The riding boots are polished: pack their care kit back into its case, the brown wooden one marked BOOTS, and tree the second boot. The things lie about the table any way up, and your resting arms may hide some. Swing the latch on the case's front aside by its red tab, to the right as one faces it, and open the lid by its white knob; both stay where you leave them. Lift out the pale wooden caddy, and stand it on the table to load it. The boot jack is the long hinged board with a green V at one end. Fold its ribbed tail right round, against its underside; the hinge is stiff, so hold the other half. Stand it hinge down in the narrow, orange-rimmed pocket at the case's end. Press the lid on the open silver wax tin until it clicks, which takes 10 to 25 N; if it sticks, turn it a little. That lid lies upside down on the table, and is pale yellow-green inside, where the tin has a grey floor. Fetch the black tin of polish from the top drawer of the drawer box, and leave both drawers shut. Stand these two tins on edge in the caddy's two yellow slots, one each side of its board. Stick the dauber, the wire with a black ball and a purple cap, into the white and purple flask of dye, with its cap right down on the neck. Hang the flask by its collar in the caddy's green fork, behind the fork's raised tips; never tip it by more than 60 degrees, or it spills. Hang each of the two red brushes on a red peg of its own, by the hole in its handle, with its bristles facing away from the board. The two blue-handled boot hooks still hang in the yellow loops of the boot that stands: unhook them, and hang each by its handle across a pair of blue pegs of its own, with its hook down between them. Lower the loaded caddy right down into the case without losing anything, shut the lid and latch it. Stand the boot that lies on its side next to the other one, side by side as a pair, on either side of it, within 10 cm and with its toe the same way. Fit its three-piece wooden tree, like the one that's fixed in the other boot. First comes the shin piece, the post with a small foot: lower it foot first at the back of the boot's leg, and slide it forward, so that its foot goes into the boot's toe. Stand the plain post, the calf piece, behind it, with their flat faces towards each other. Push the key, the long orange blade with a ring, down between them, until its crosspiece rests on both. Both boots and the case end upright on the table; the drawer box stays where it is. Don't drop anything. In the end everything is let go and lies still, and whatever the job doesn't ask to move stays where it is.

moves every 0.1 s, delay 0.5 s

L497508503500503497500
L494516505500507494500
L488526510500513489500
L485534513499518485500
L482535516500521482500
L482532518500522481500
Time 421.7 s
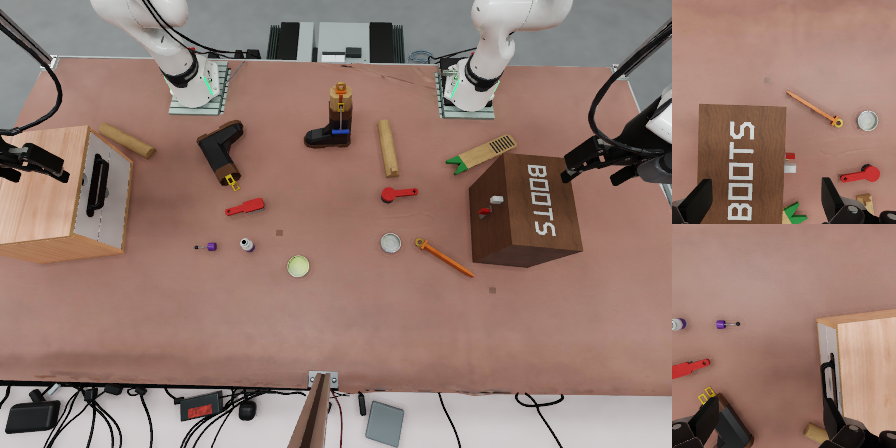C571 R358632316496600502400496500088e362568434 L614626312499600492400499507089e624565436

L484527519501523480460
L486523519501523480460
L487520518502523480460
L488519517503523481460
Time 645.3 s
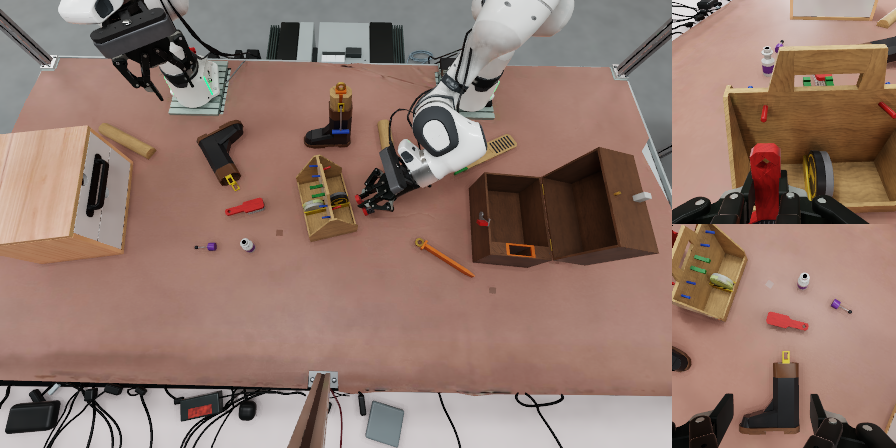C571 R411634372510598482414499448068e353571492 L515703334425564483479502598022e604578414

L480499490501497504490
L482498491501497504490
L484497492501497504490
L485496492501497504490
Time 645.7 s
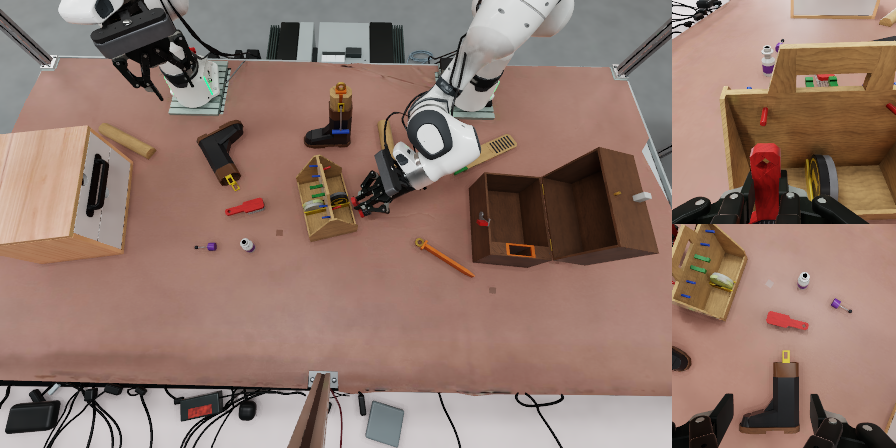C571 R411634372510598482414499448068e353571492 L512704334425564482479502598022e602580412

L485496493501497505490
L487497494501498504490
L491499496
L495500497
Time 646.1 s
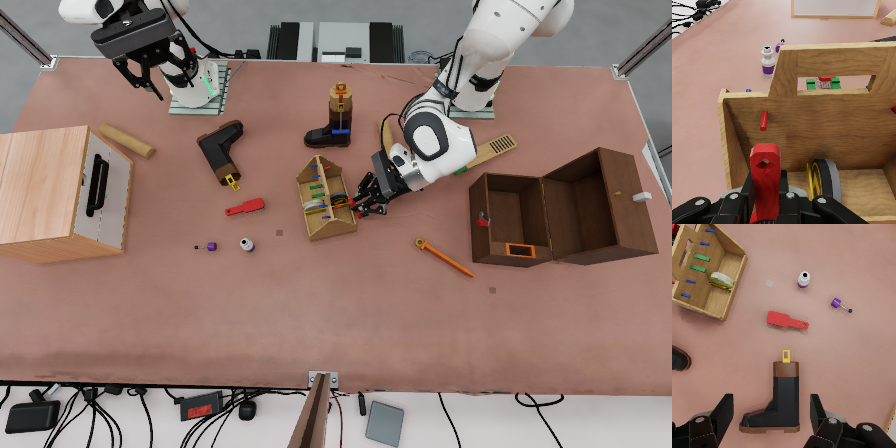C571 R411634372510598482414499448068e353571492 L510705333425564482479503598022e601581411

L499500498
hold
L501498501
L502498501
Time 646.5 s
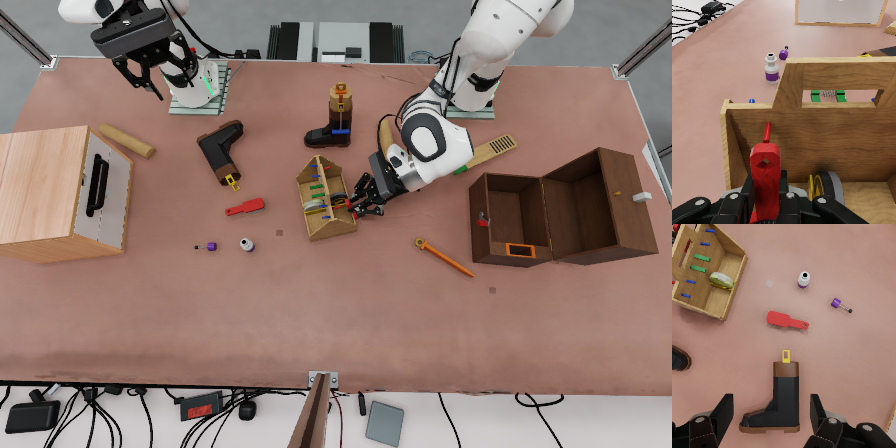C571 R411634372510598482414499448068e353571492 L507704332424562481477501597022e601582410

L502498501
L502498501
L502498501
L502498501
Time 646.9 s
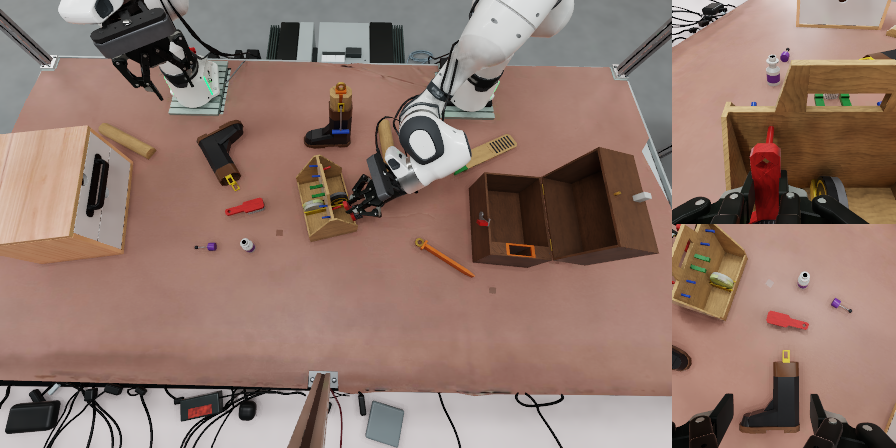C571 R411634372510598482414499448068e353571492 L506705331423561481476501597022e600583409

L501498501
L501498502
L501498502
L501498502
L499498502501501499490
L498499502501501498490
L498499502
L499499502
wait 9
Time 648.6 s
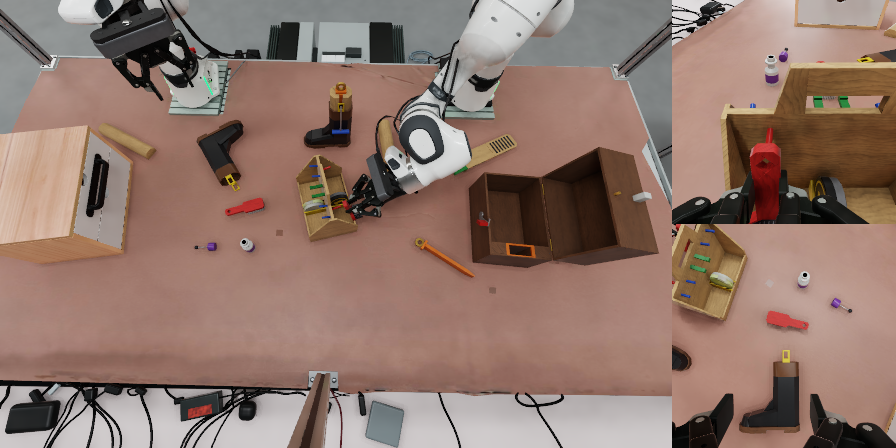C571 R411634372510598482414499448068e353571492 L506704331423562482477500597022e600583409

hold
hold
hold
L498501499
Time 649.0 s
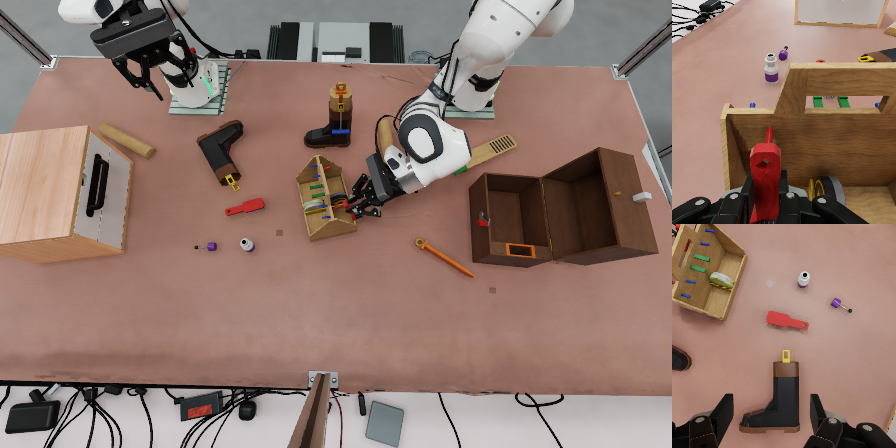C571 R411634372510598482414499449068e353571492 L506704331424562482477500597022e600583409

L495502498
L495502498
L496502498
L497502497
L498502497
L498502497
L498503497
L498503497
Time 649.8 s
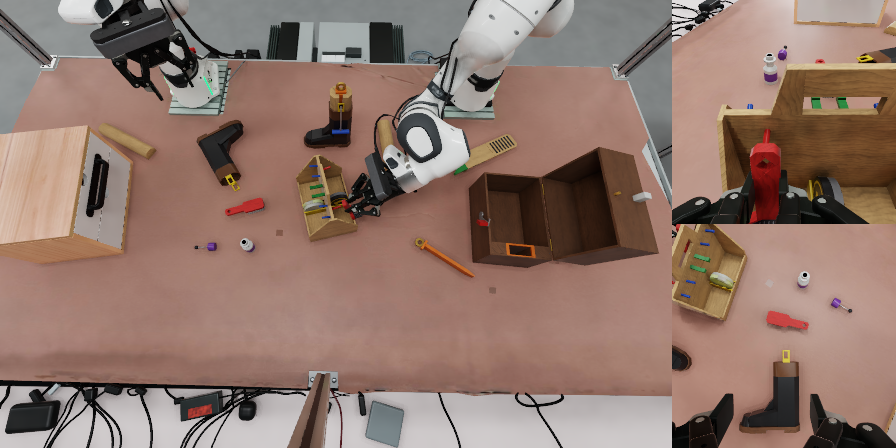C571 R411634372510598482414499449068e353571492 L505704332424563482477500597022e600583409

L498503498
L499504498
L499504498
L499504498
L499502499
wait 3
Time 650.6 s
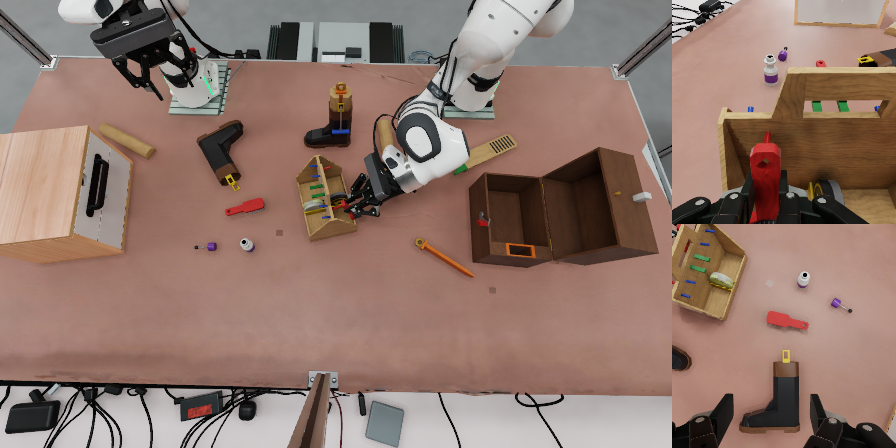C571 R411634372510598482414499449068e353571492 L505704331424563482477500597022e600583409

hold
hold
L498500500
L495501499
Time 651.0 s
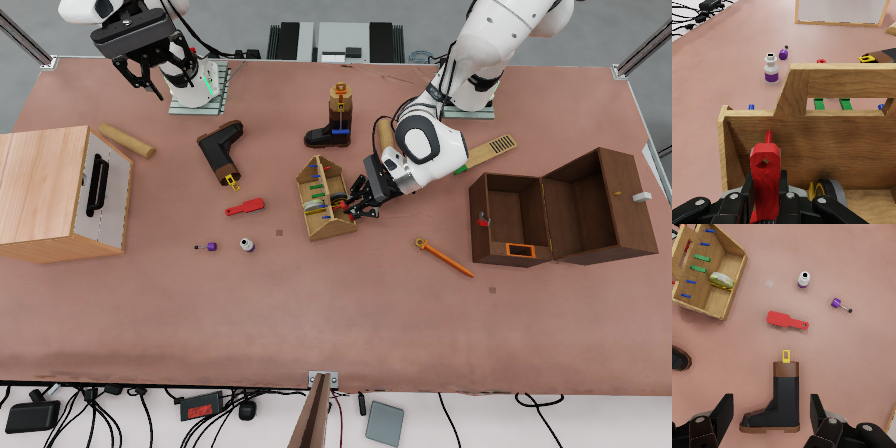C571 R411634372510598482414499448068e353571492 L504705331424563482477500597022e599584409

L493502498
L491503498
L493504498
L495504498
L497503499
L499502499
hold
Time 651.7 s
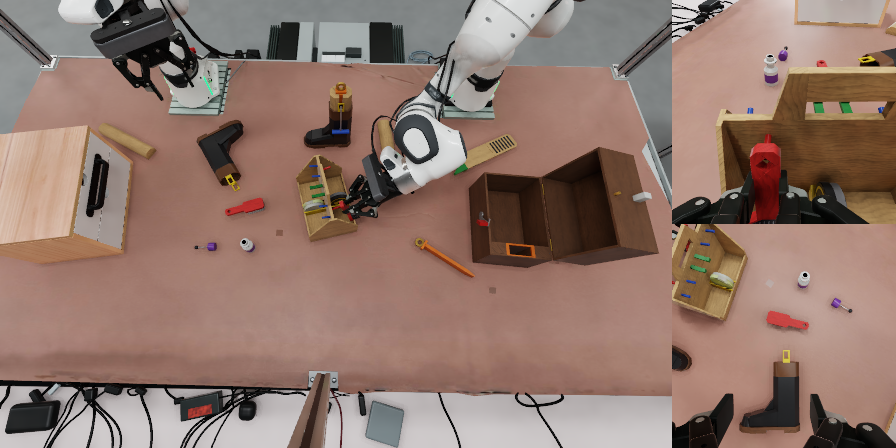C571 R411634372510598482414499448068e353571492 L504705331424563482477501597022e599584409

hold
hold
hold
hold
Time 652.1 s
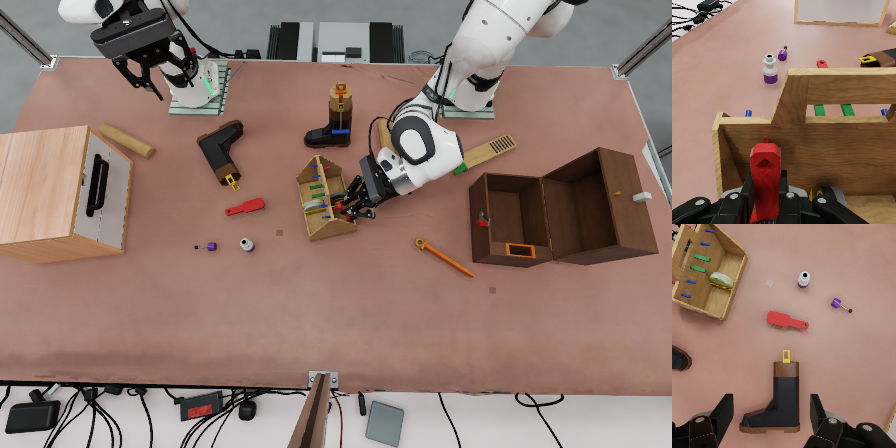C571 R411634372510598482414499449068e353571492 L502705330424563482477501597022e598585408

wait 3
L497500499
L495501498
L494501498
L492503499
L491503499
L492503499
L494502499
L496501499
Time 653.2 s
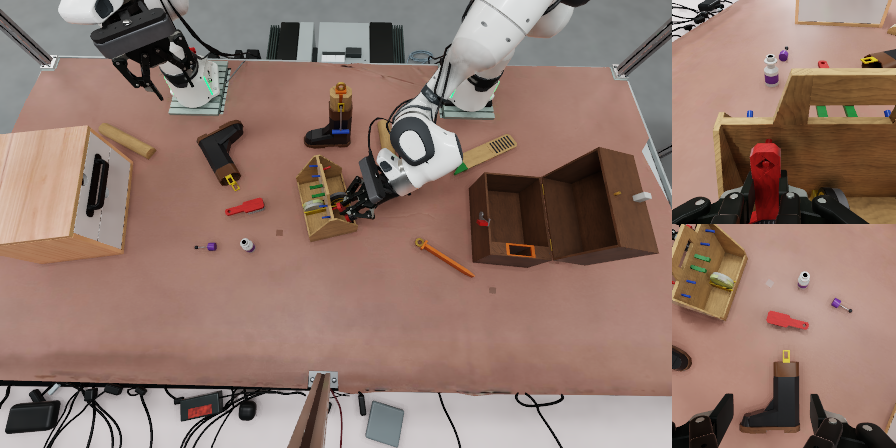C571 R411634372510598482414499449068e353571492 L501706330424563482477500597022e598585407

L498500500
hold
hold
L499500501500501500514
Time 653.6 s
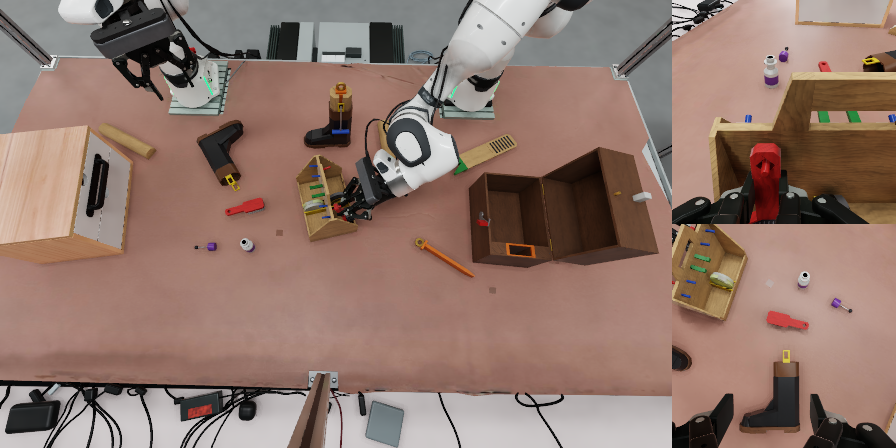C571 R411634372510598482414499449068e353571492 L499706329424563482477500597022e597586407

L499500501500501500514
L500500501500501500514
L500500501500501500507
hold
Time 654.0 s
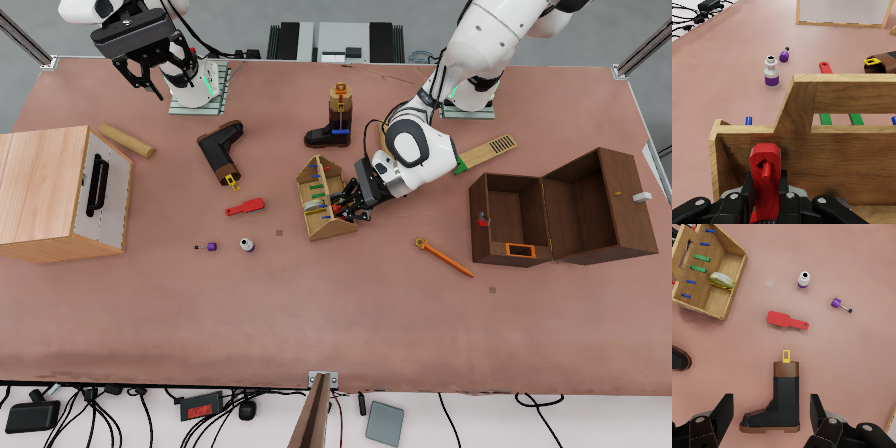C571 R411634372510598482414499449068e353571492 L499707329424562482477500597022e596587406

hold
hold
hold
hold
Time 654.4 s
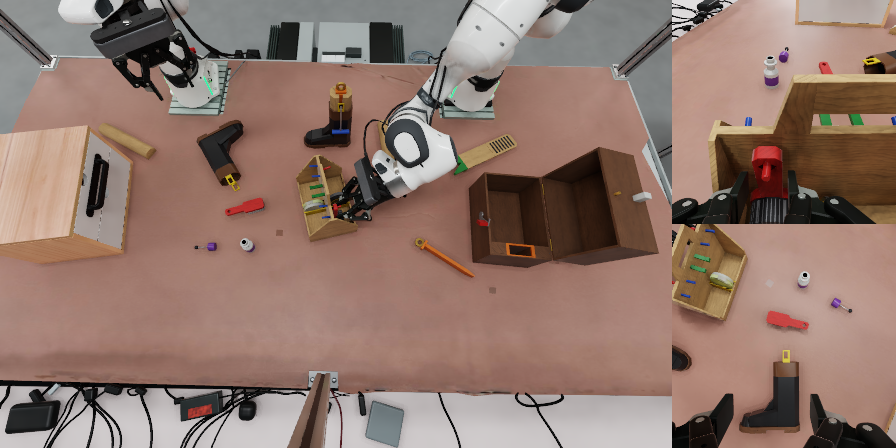C571 R411634372510598482414499448068e353571492 L499706329424563482477500597036e596587406

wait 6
R502503493500497502500 L507494502
R503506486500493505500 L514488504
R505514474500486508500 L522482506
R508522465501480510500 L529476508
R508519469501483508500 L525477509
R510525467501482507500 L525476510
